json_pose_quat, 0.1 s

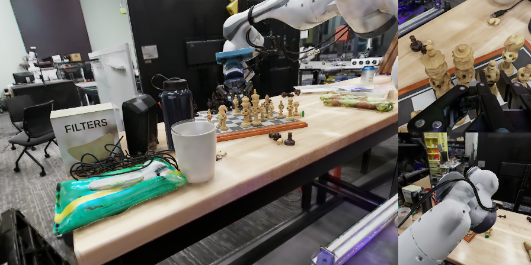R 542 61 102, -65 51 -57, 66 75 -8, 20. Camera -68 576 266, 82 -47 -32, -52 -85 -8
{"arm": {"position": [0.542, 0.061, 0.102], "rotation": [0.445, -0.331, -0.822, -0.129], "gripper": 0.020}}

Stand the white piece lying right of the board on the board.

{"arm": {"position": [0.547, 0.079, 0.077], "rotation": [0.473, -0.323, -0.805, -0.156], "gripper": 0.000}}
